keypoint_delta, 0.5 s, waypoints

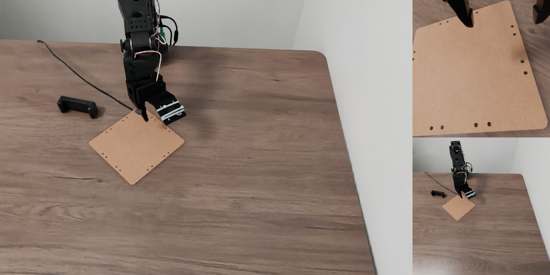R -106 573 468, 3 96 -29, 77 17 62, 36. Camera 629, 1 81 58, 100 -1 0

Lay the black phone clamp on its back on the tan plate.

R403480507462514571496503501
